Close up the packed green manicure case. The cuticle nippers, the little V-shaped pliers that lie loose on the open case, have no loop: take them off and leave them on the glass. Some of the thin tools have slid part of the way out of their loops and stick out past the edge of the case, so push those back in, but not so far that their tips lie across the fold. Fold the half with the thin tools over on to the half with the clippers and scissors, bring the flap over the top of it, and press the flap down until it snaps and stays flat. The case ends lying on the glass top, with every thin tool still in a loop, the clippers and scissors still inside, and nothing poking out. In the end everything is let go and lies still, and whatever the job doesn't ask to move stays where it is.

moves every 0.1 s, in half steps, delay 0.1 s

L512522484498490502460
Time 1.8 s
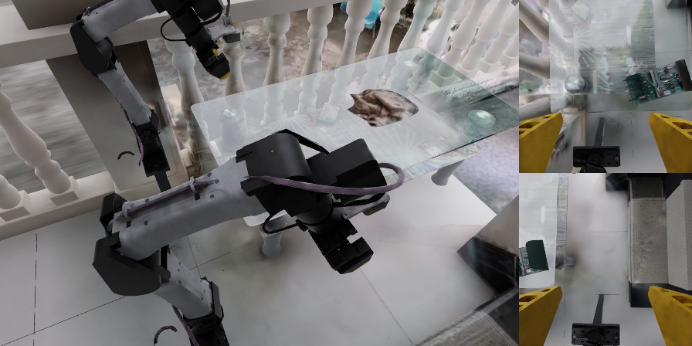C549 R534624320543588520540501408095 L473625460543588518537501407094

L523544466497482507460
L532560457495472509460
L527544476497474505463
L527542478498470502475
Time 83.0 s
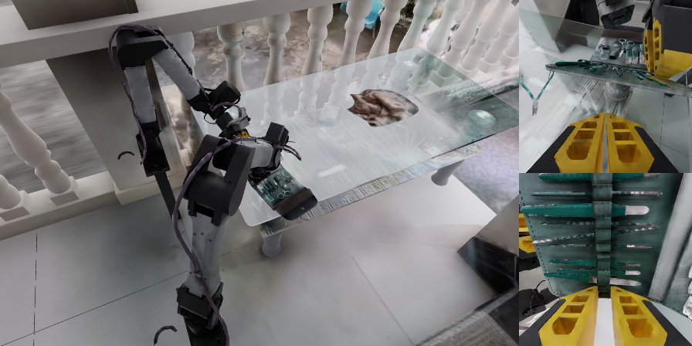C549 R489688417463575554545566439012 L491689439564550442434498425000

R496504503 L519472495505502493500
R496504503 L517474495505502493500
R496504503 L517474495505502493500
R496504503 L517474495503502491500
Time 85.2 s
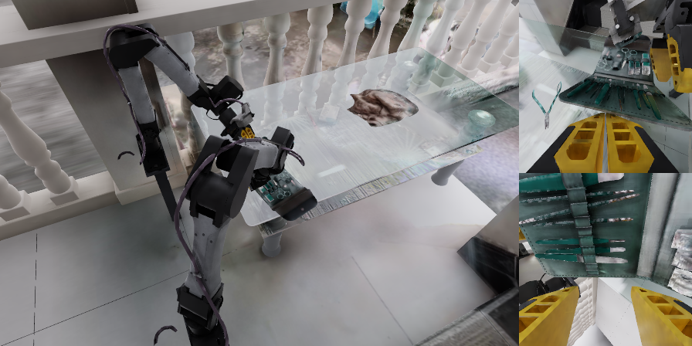C549 R488687410455574549538566435056 L495683437566550444434502425000

R543386479522502484500 L513472480
R544388483522500484500 L515472477
R539396492522500482500 L518470475496500499500
R538400500523500480500 L522470474
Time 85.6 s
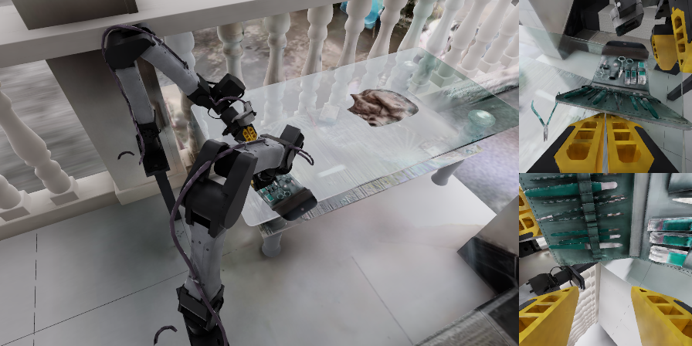C549 R491679404454573550535567435056 L497678433565549442433503426000

R534410509525500480500 L524472472494498499500
R530418512523500480500 L526474470493496497500
R528424512521502481500 L528478469491496495500
R526426512519502481500 L530482469491496495500
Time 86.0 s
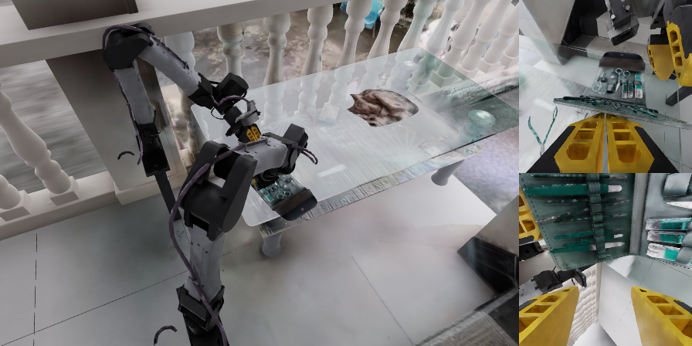C549 R493676403453572551536568437056 L500675429565547441432503427000

R526426512519502481500 L530490471491494497500
R528426512519502481500 L530500471490494502500
R524434510517502481500 L528508473490494504500
R517458505510502486500 L527510476492494503500
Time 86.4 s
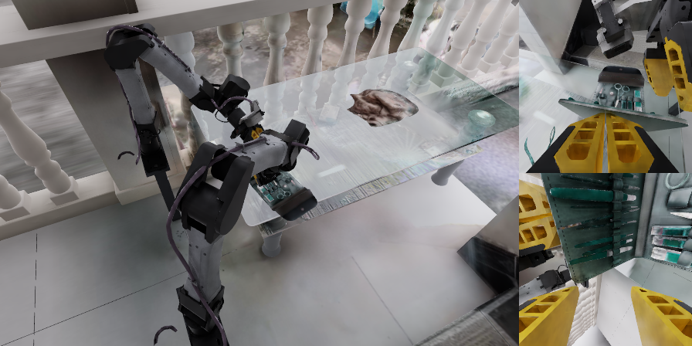C549 R494671404456571555538571440056 L505670422568541439432505427000

R510484500503502491500 L522512482495494505500
R506502499 L519514489497494505500
R504506497 L512512498497496505500
R504506497 L507512505499496504500
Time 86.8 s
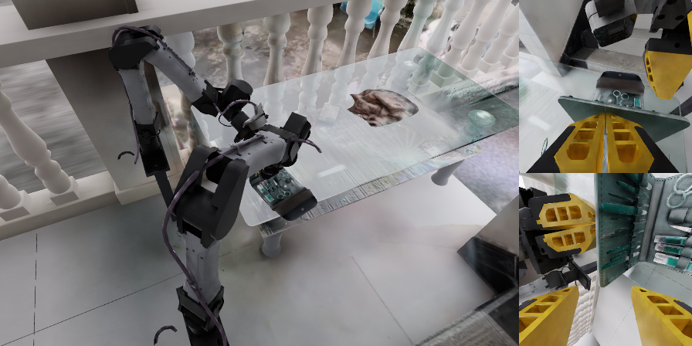C549 R496667405460571558542571443056 L507670419568539439432503426000

R507508491 L497508517501496508500
R510512484 L487504530504496510500
R516518475 L473494547510498511500
R517526465 L467476564513498504500
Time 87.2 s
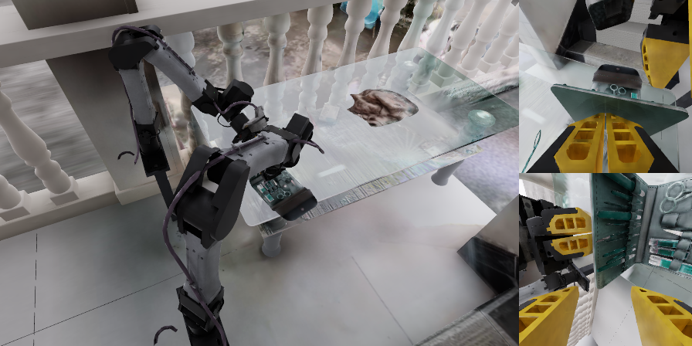C549 R498667404462571559542570442056 L505673420565546439433497426000

R514536459 L462466571516500501500
R507544456497496507500 L458466569519500503500
R504544459497494507500 L454470566524498508500
R502546463497494507500 L452474566528496510500
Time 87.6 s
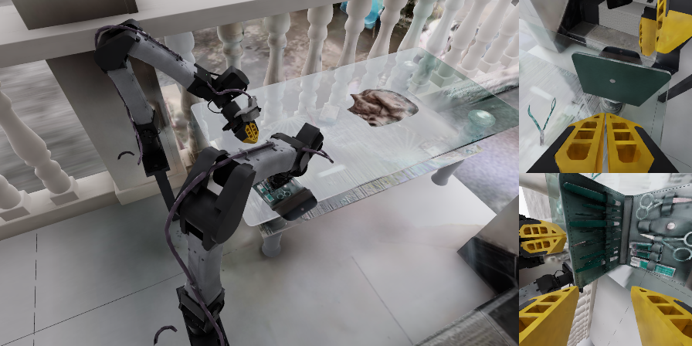C549 R504671399464572559542569441056 L496671430560557445436495424000

R494538473497494507500 L473480551523498503500
R492546475497494507500 L474484557525494504500
R492552475495496507500 L461490563526492514500
R491548479495496509500 L470492555522492511500
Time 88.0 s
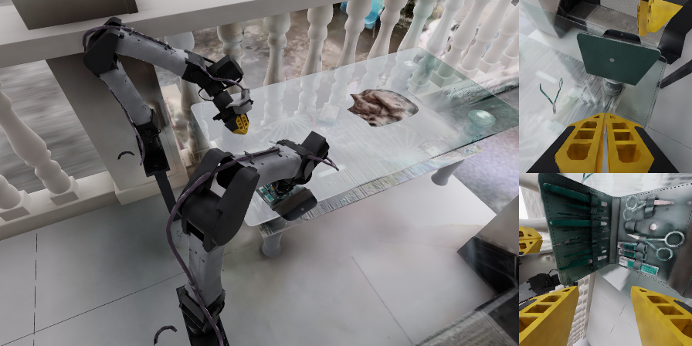C549 R506674396464573558544568442056 L488668436555569452437495422000

R493554479493496509500 L496488539518496497500
R495564479493496507500 L506496523510498496500
R496572474491498507500 L502502516506498499500
R494574473489498510500 L502500516
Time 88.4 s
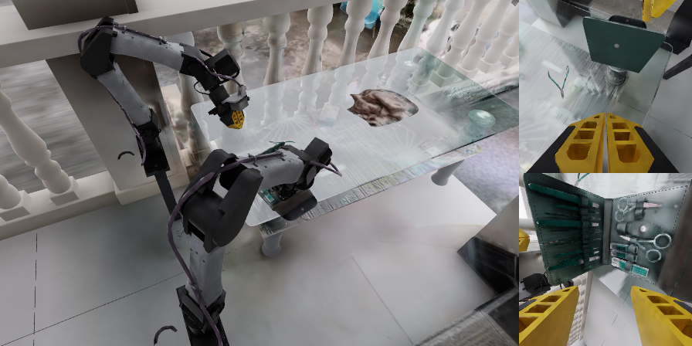C549 R508676394465573559546568443056 L485667440554573458438500421000

R495562470489498510500 L502500514
R499552468491498509500 L502500510
R507542465493498509500 L501502506
R510538460492498511500
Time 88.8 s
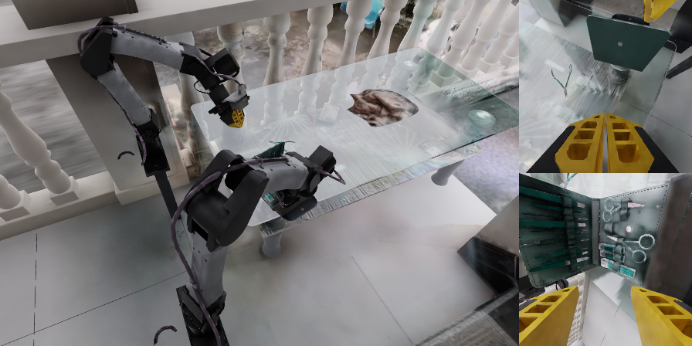C549 R511680391466574558546567442056 L486667442554574459439501421000

R522532458494498511500
R539522462498496510500
R558516469503496508500
R565516476507494507500
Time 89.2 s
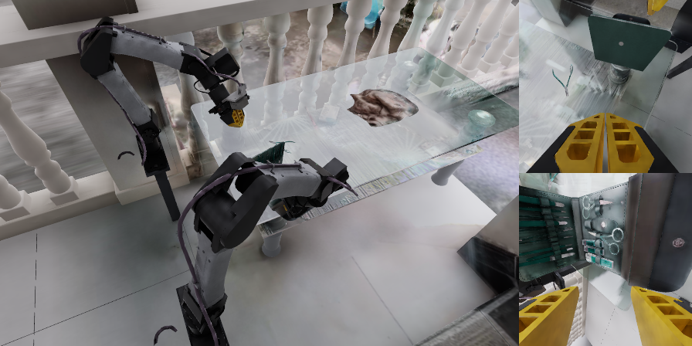C549 R517682383465576555543565438056 L486667442554574460439502421000

R545518487507492507500
R535526492509492509500
R528528496509494509500
R529530493508496511500
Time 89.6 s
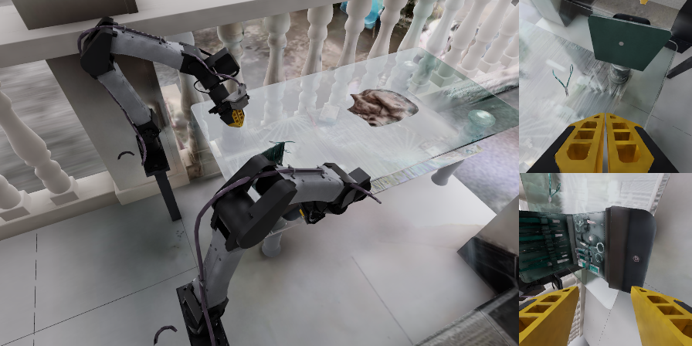C549 R527682379465575556544567440056 L486667442554574460439502421000

R521528495506496511500
R514528500507496509500
R507530503505496509500
R502530502506498511500
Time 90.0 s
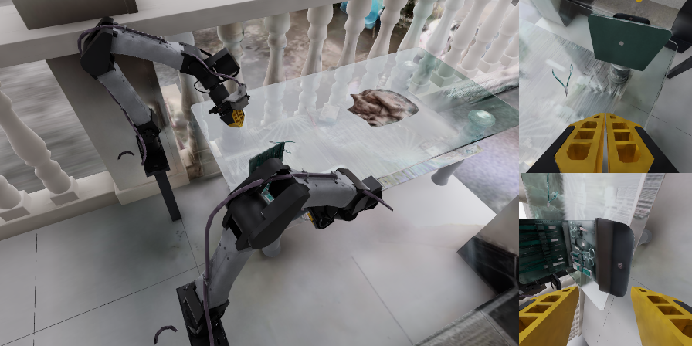C549 R532684377464573557544568441056 L486667442554574460439501421000

R504532501504498512500
R504532499504500512500
R502532502504500510500
R498528502504500510500
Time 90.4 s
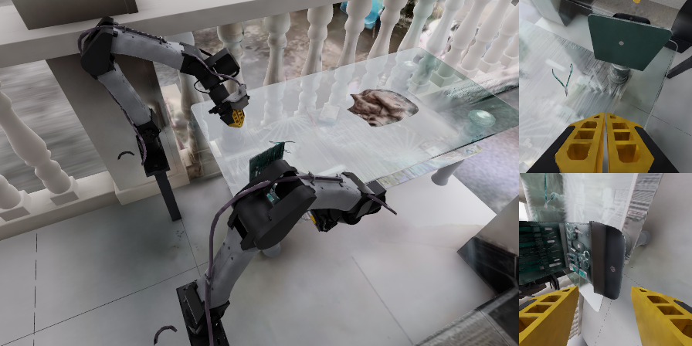C549 R534686376463573558545568442056 L486667442554574460439501421000

R495524505502498512500
R495522505502500512500
R495522507504500510500
R491522505504500512500
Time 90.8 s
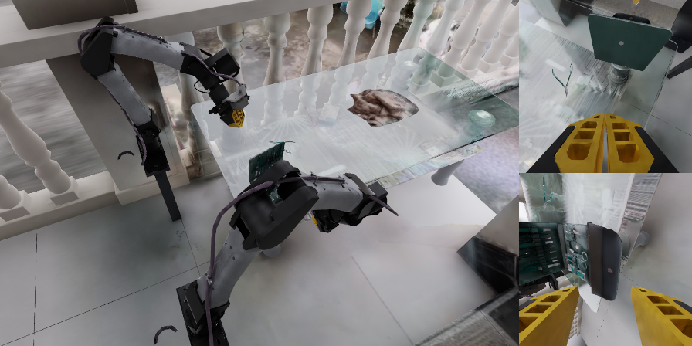C549 R535687376463573558545568442056 L486667442554574460439501421000

R488522504502500512500
R488522504502500512500
R492518503502500510500
R494510501501500508500
